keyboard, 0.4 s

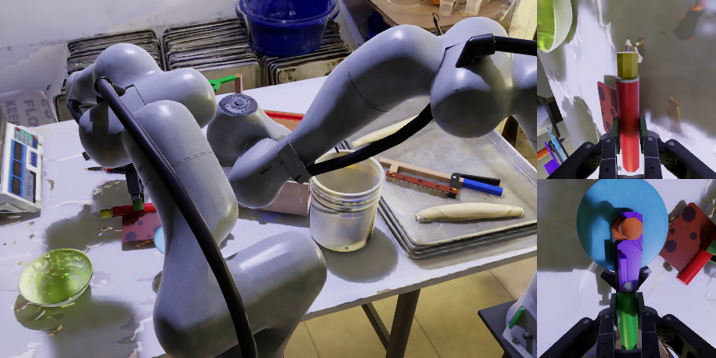R -151 871 913, -27 95 13, -74 -30 60, 26. L -324 913 999, 8 80 -59, -10 60 80, 26. Camera 966, -1 64 77, 100 1 0

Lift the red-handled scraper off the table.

R> d2 f34 s16 x25 L> x26
